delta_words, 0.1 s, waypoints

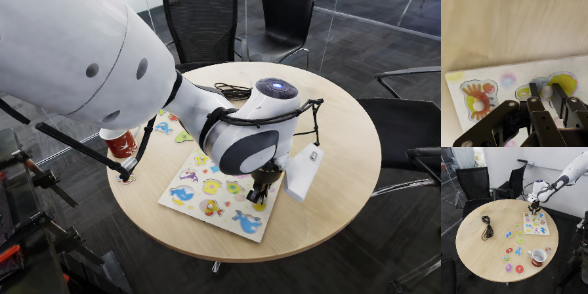R 57 569 345, -3 100 3, -54 1 -84, 21. Camera 589, -7 73 68, 100 9 0

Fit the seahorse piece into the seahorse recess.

R left 11 up 30 near 7 tipnear 1 ccw 1 open 9
